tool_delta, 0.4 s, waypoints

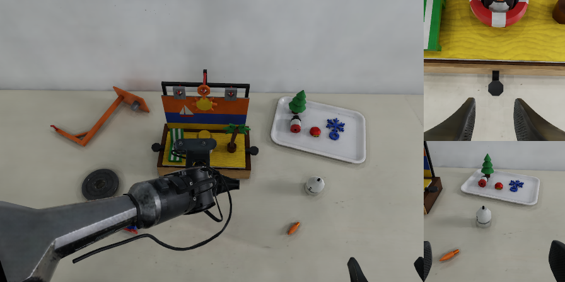R 277 450 77, 1 35 94, 100 -2 0, 100. L -24 555 282, 2 86 50, 100 0 -4, 34. Camera 628, 0 81 58, 100 0 0

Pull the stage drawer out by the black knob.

L497504548500501500501
